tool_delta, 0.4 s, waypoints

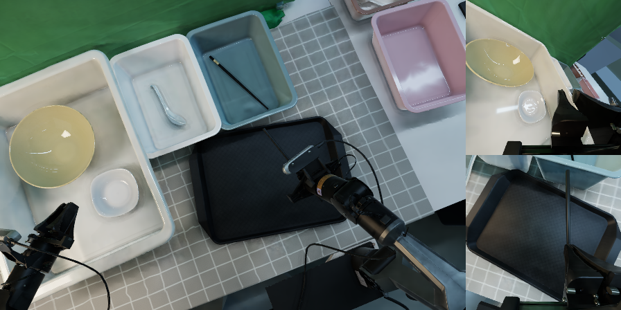R 172 875 119, -25 91 34, 78 -1 62, 4. L -351 755 25, 27 34 90, 80 -60 -1, 22. Camera 982, 0 98 19, 100 0 0

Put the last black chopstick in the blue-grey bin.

R504499495500501500496 L500500500500500500501
